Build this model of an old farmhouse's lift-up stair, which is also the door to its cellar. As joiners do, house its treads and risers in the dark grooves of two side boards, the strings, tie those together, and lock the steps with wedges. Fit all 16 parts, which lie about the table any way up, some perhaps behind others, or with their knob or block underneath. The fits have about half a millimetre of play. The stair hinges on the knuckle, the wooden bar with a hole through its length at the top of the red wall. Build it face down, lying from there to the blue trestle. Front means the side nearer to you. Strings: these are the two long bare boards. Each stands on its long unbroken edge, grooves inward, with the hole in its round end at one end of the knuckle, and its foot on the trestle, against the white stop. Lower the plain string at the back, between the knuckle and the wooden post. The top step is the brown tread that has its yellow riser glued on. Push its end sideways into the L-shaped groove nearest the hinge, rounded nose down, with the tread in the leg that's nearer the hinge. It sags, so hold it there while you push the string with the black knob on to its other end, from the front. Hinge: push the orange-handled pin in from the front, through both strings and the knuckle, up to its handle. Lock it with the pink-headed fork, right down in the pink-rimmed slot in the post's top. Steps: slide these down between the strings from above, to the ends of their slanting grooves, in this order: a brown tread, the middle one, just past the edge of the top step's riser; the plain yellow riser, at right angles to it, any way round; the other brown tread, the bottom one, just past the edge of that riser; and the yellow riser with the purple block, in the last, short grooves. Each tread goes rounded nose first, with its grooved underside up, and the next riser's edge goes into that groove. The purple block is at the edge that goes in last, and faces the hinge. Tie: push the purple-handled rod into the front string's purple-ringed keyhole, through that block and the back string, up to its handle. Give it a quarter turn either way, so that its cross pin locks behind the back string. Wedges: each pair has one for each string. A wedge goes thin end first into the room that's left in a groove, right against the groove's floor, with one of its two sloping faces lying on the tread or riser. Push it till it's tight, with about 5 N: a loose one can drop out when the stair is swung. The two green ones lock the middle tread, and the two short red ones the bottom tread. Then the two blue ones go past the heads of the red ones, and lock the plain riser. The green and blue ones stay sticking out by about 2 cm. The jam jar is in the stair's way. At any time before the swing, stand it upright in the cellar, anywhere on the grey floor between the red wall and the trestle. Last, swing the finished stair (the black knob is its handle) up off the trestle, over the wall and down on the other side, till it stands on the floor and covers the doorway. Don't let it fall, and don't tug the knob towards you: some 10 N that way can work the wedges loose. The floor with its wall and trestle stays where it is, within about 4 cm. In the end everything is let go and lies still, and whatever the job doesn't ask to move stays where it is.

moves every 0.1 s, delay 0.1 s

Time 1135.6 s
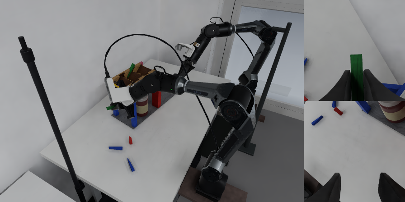C539 R534636455449576460497545589038 L465640408432569526468440573011

R490490507504503506500 L492502507504500503490
R490489508504502507500 L491504508503501503490
R491489508504502507500 L490505508503501502490
R491489508504502507500 L490504507502501502490
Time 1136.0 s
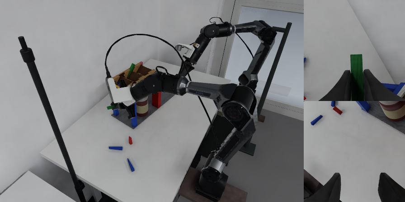C539 R534637455450577460499545589038 L466639407431567527468439572011

R490489508504502507500 L490504508503501502490
R490489509504502508500 L490504508502501503490
R490489509504502508500 L490504508502501503490
R490490509504502508500 L490504508502501503490
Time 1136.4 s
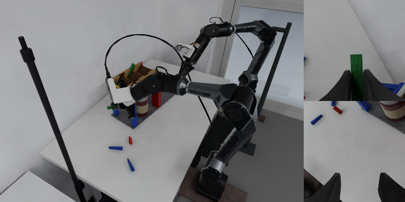C539 R534637455450577460499545589038 L466639407431567527467438571011

R491490508504502508500 L490504507502501502490
R491489508504502508500 L490504507502501502490
R491489508504502508500 L490504507502501503490
R490490509504502508500 L490504508502501503490
R490490509504502508500 L490504507502501502490
R490489509504502508500 L490504508502501502490
R491490508504502508500 L490504507502501502490
R491490508504502507500 L490504508502501503490
R491489508504502508500 L490504508502501503490
R491489508504503508500 L490504508502501502490
R490490508504503507500 L490504507
R490490509504503507500 L490504507502501502490
R490489509504502508500 L490504508
R490489509504502508500 L490504508
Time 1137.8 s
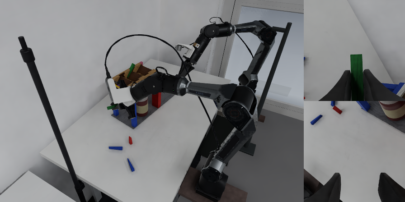C539 R534637455450577460499545589038 L466639407431567527467438571011

R490489509505502508500 L490504507501501503490
R490489508504502508500 L490503508501501503490
R490489508504502508500 L490504508
R490489509504502508500 L490504507
R490489509504502508500 L490504508502501502490
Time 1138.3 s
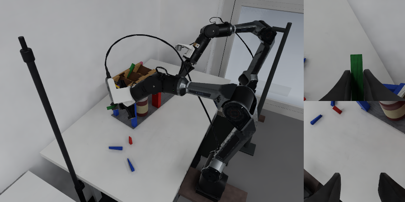C539 R534637455450577460499545589038 L466639407431567527468438572011

R490489509504502508500 L490504508
R490489508504502508500 L490504508502501502490
R490489508504502508500 L491504508502501502490
R491490507504502507500 L491504508502501502490
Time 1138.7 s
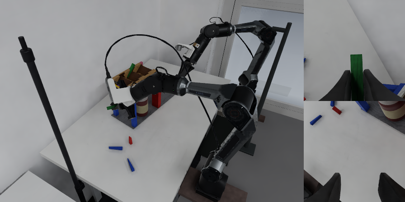C539 R534637455449577461499545590038 L466639407431567527467438572011

R492490507503502507500 L491504508502501502490
R492489507503502507500 L490504508502501502490
R492489506503502507500 L490504508502501502490
R492489506503502507500 L491504507
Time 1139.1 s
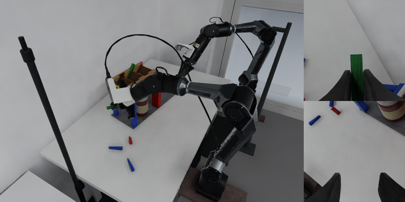C539 R533637455449577462499544590038 L465639407431567527468438571011

R492489506503502507500 L492505507
R492489506502502507500 L492505507
R492489506502502507500 L492505507
R492489506502502507500 L492505507
R492489505502502507500 L492505507
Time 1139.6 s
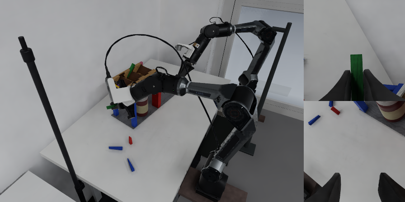C539 R533637456449577462499544590038 L465639407430566527468437571011

R492489505502502507500 L493504506
R492489505502502507500 L496503503
R492489506502502507500 L498501502
R492489506502502507500
